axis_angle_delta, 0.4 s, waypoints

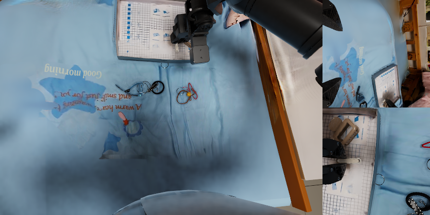R 560 -95 93, 27 7 -96, -10 99 5, 8. L 268 431 280, 75 -35 -57, -40 -92 4, 92. Camera 157 41 680, 24 -9 -97, -7 -99 8

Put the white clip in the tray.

right position: 1.8 -0.4 -1.7; rotation: -0.52 0.16 -0.84 0.9; gripper: 2.2
